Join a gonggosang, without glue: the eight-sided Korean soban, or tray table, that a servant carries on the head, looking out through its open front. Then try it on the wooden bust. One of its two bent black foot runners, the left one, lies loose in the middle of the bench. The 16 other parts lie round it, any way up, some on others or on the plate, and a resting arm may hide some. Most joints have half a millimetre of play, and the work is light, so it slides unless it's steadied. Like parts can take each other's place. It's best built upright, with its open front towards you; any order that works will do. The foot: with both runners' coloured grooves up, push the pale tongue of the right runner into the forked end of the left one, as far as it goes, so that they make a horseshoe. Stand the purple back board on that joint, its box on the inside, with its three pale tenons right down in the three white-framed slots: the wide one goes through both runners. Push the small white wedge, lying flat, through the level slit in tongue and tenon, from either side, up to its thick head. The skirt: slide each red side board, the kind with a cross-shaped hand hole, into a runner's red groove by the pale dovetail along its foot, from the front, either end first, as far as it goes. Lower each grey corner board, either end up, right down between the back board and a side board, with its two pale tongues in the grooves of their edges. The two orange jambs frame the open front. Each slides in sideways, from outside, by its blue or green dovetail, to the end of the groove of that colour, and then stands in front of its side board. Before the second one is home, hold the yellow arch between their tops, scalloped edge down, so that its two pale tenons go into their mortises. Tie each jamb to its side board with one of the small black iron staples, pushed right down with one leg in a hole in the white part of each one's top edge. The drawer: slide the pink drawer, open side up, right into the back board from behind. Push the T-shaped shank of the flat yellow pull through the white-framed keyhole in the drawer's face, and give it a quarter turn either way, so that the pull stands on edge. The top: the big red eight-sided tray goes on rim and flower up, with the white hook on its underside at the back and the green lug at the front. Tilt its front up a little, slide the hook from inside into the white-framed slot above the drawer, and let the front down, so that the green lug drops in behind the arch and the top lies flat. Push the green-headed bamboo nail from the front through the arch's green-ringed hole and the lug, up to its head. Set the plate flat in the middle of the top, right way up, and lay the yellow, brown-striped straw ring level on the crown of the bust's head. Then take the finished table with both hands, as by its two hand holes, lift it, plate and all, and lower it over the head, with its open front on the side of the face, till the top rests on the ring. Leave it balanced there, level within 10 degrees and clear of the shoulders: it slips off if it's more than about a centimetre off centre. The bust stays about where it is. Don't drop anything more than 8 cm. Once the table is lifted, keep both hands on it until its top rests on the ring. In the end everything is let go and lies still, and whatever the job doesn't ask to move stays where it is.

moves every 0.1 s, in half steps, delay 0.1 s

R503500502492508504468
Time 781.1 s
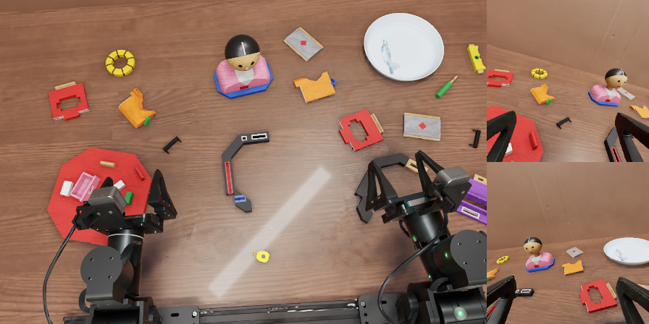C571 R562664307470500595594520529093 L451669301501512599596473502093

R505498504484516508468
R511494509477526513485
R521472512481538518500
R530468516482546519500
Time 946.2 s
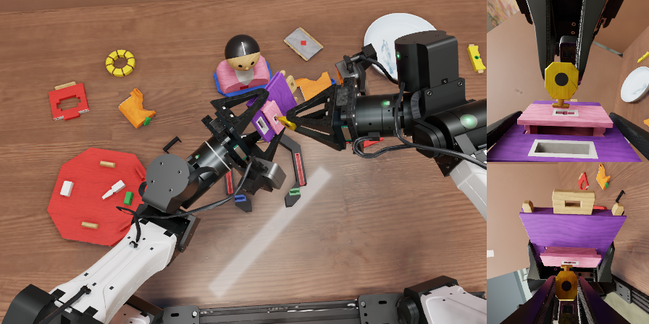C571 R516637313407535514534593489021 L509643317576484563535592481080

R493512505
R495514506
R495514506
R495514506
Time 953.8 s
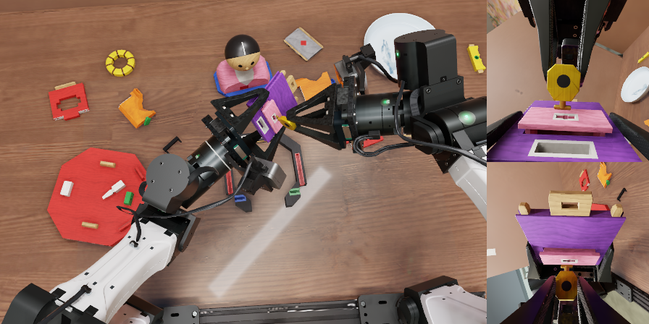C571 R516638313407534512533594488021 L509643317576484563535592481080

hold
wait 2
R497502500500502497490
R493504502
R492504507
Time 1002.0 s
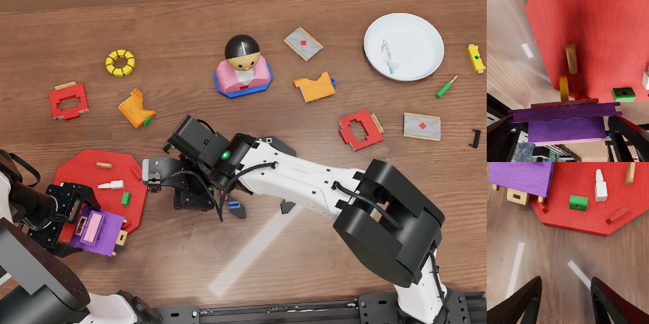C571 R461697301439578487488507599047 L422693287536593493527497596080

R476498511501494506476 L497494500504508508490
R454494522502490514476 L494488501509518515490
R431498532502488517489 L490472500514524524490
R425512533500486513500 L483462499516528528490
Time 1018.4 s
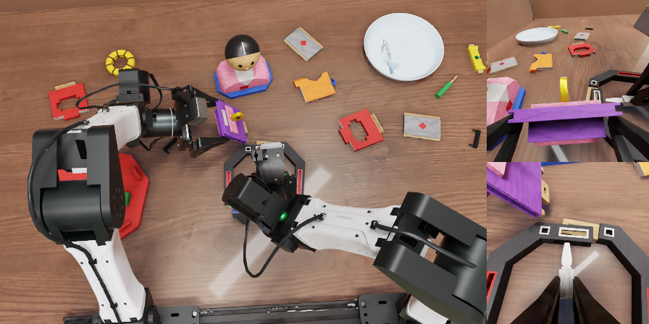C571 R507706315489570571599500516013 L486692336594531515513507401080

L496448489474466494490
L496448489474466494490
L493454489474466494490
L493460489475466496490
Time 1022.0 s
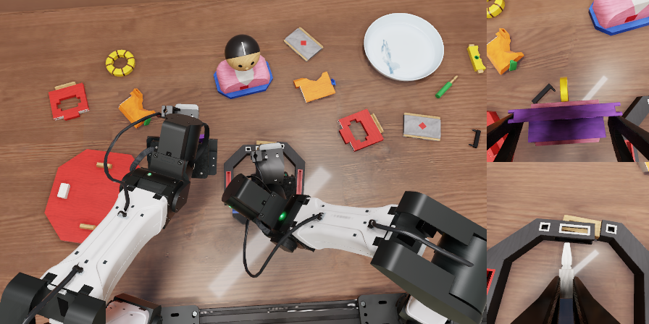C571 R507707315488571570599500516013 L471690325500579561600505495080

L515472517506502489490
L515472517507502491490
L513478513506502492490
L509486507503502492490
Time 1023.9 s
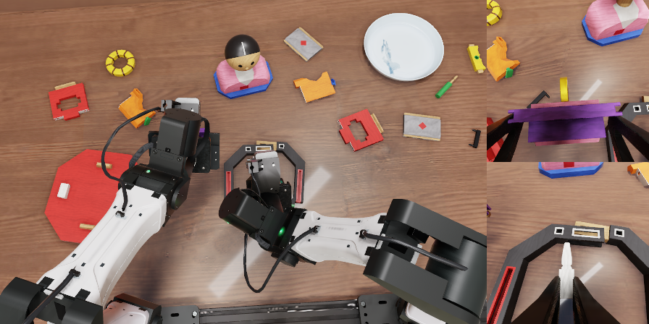C571 R504706313485561577598502518013 L473686327504577563600500494080

R527522488505504494490
R526518493501504496490
R525518491
R522516492
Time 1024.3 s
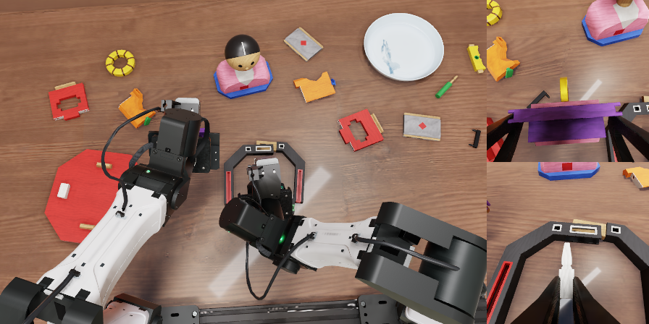C571 R505707312486557581598500517013 L473686327504577563600500494080

R522516492
R520516491
R520516491
R516512492
R508506496
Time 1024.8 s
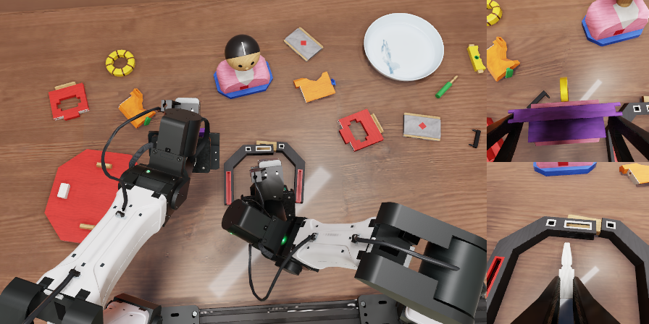C571 R507708311487558580599498517013 L473686327504577563600500494080

R504502498
hold
hold
hold
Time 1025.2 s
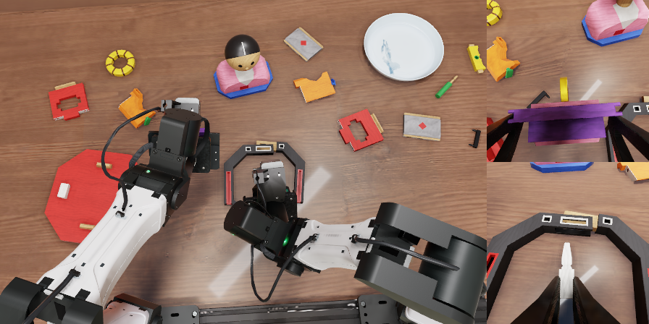C571 R508709311488558580599498516013 L473686327504577563600500494080

R500500500500500500526
R500500500500500500526
R500500500500500500519
hold
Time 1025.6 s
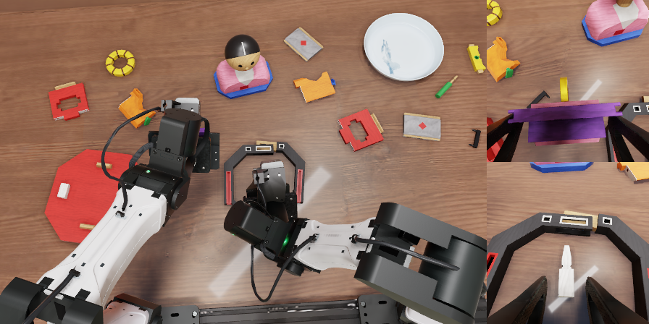C571 R508709311488558580599498516038 L473686327504577563600500494080

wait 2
R499488494
R500476487502500501500
R499468479
R497458478504500508500
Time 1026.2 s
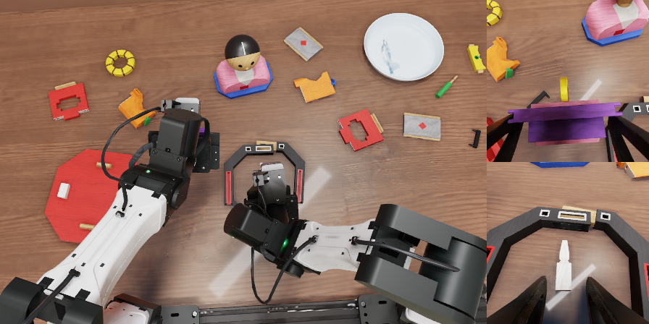C571 R508709309489559580598496517038 L473686327504577563600500494080

R498456473504502508500
R504458470502502507500
R498438486493504509500
R494416508483508515500
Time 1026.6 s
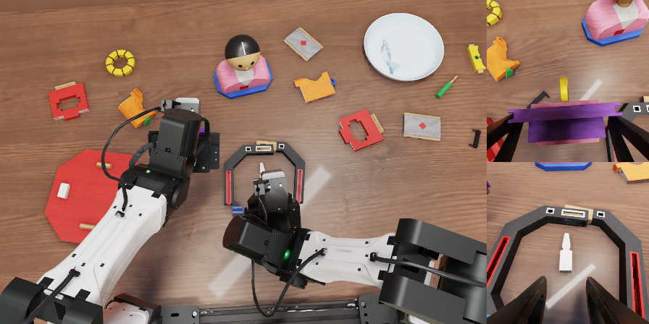C571 R510705304489560579598494518038 L473686327504577563600500494080

R478414518484508520500
R478410531477508523500
R505420532466508514500
R519444538457510512500
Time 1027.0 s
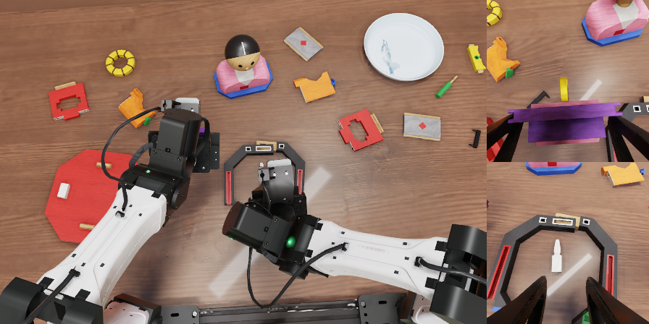C571 R513695306495569572599494513038 L473686327504577563600500494080

R515464540455510515500
R518492532452508515500
R517508526451508517500
R503510515465502515500
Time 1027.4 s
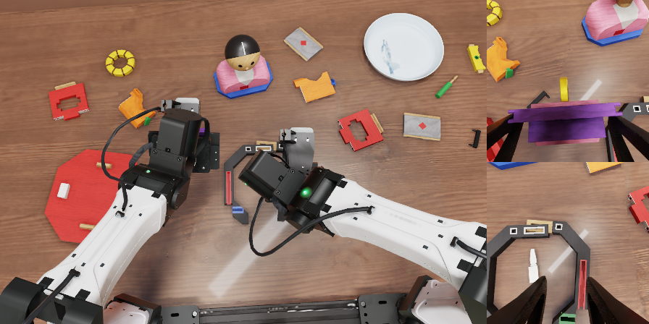C571 R520691312501582557600498502038 L473686327504577563600500494080

R496516502473498512500
R498516493478496508500
R503518492481498505500
R507518495483498505500
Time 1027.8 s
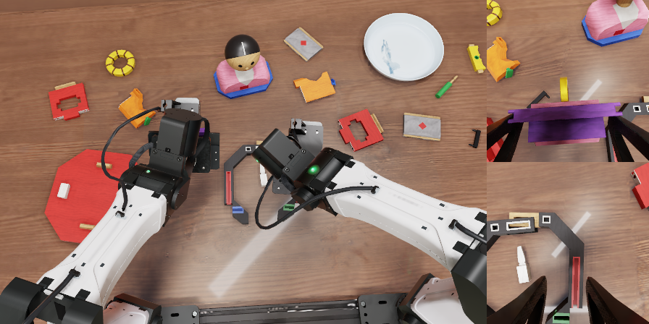C571 R524696313500590543600502497038 L473686327504577563600500494080

R506518492485498503500
R509518492486498502500
R507516491487496500500
R507520491490496500500
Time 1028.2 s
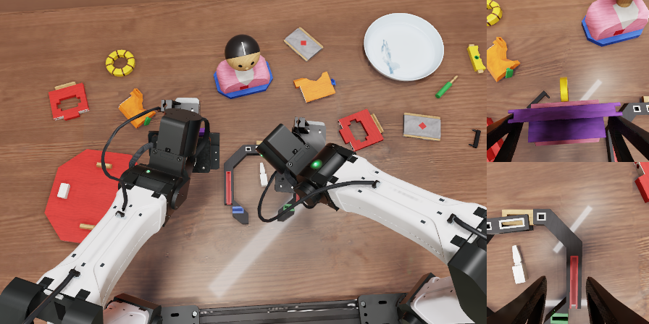C571 R525697313498592539600503496038 L473686327504577563600500494080

R505522491492496497500
R505526491495498496500
R501522493
R504514495
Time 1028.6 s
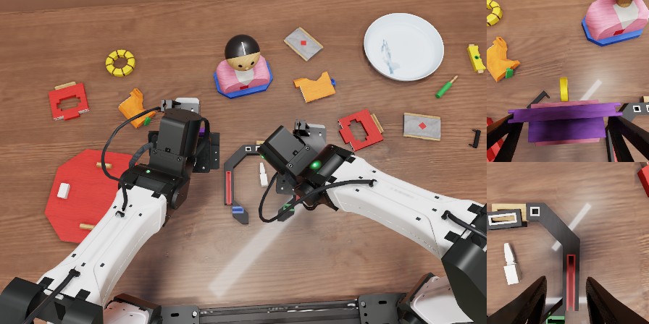C571 R525700312499593537600502496038 L473686327504577563600500494080

R502508497
R501504498
R501504498
R501504498
R501504498
R501504498
hold
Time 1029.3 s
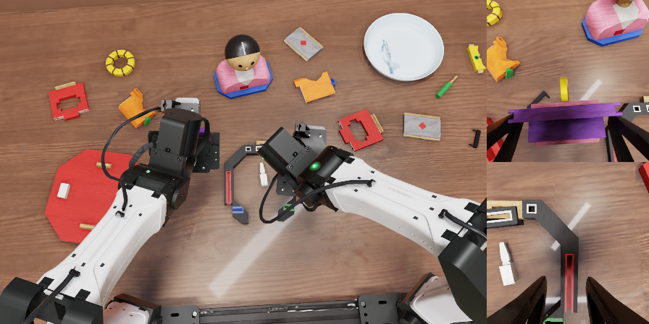C571 R526701312500593537600502496038 L473686327504577563600500494080

hold
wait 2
R502514504
R504522508
R504526508496500499500
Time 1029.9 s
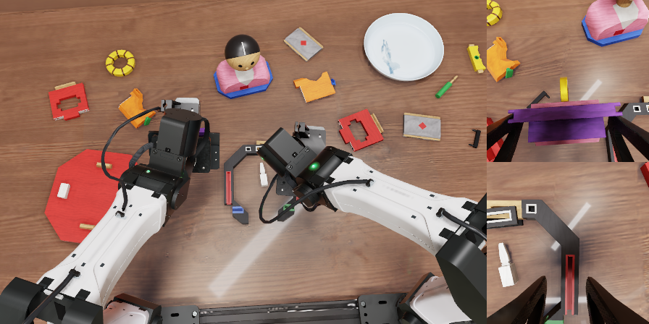C571 R525702312500593537600502496038 L473686327504577563600500494080

R507522508
R503516510
R501514508
R501516506
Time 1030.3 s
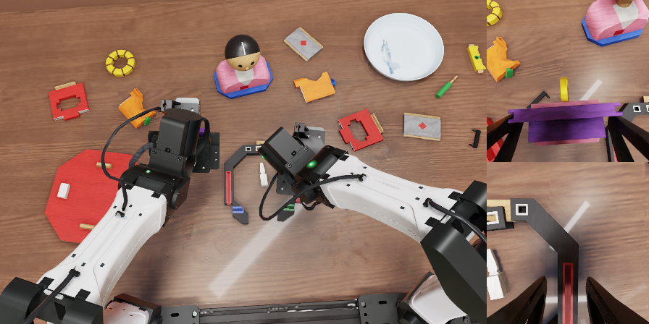C571 R526706314501593536600501495038 L473686327504577563600500494080

R502516507
R502516507
R502510504
R502506501
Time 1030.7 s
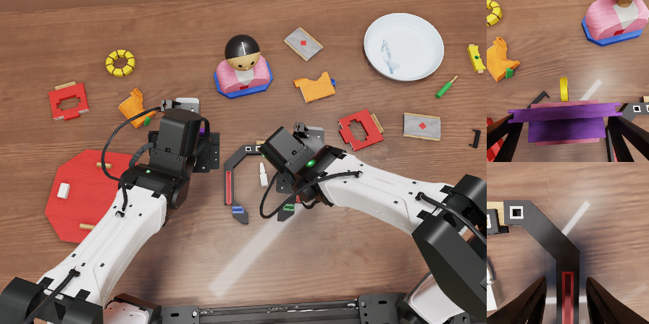C571 R526708315501593536600501495038 L473686327504577563600500494080

hold
hold
hold
R499500502499500502478
R500500500499500502478
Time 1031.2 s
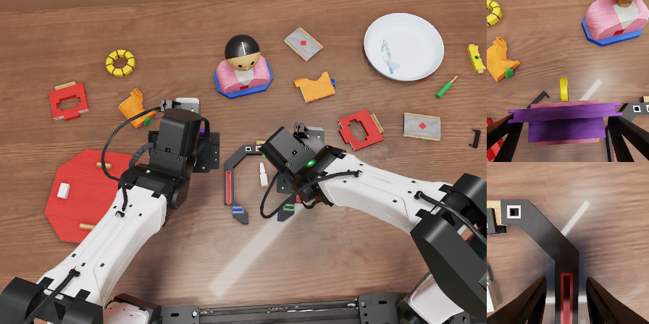C571 R526709315501593535600501495038 L473686327504577563600500494080

R500500500500500500489
hold
hold
hold
R499500502500500500506
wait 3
R500500500500496500500
R502500501500490500500
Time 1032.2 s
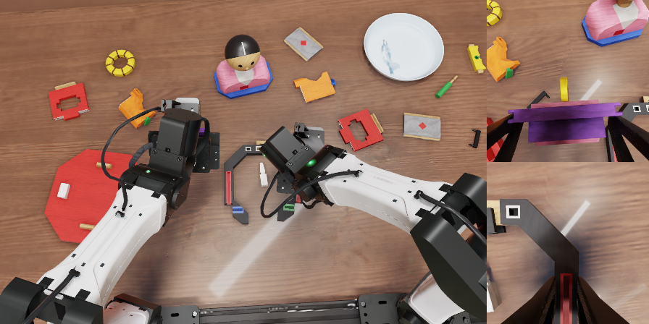C571 R526709315500594535600501496020 L473686327504577563600500494080

R503500500500488500500
R507500498500486500500
R508502496500484500500
R509502495498484499500
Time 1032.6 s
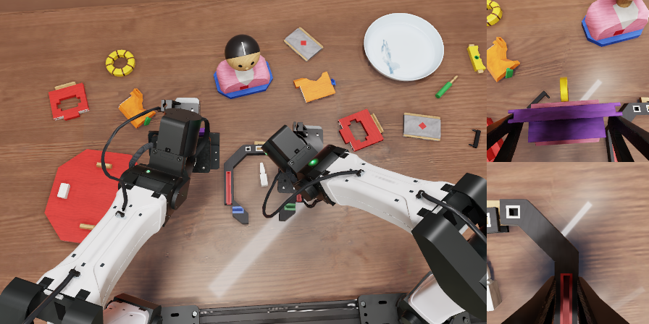C571 R526709315499594535600502500020 L473686327504577563600500494080

R505502494500488497500
R499502492500490497500
R499502492
R499502492
